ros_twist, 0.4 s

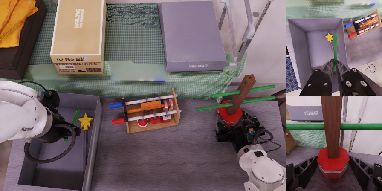R 422 -270 -67, 91 16 -38, 18 -98 0, 72. L 303 208 66, 15 -21 -97, -20 -96 18, 8. Camera 24 3 876, 44 0 -90, 1 -100 0

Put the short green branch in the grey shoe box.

right_twist: {linear: {x: 0.000, y: 0.000, z: 0.000}, angular: {x: 0.00, y: 0.00, z: 0.00}}
right_gripper: {position: 0.031}
left_twist: {linear: {x: -0.001, y: -0.011, z: -0.128}, angular: {x: -0.28, y: 0.04, z: 0.14}}
left_gripper: {position: 0.000}
